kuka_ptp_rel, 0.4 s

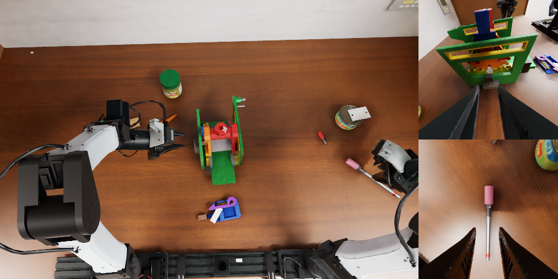R joints -51 106 69 -58 -16 -101, 232 -459 57, 19 22 -96, 75 -66 -1, 38. L joints 2 109 58 -31 64 90, 336 112 88, 10 -90 -42, -99 -6 -13, 30. Camera 67 31 785, 36 0 -93, -2 -100 -1

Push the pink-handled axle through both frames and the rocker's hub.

R: PTP_REL {A1 0.73, A2 2.22, A3 -3.14, A4 5.71, A5 -0.05, A6 0.80}
R: GRIP(38.3)
L: GRIP(30.3)
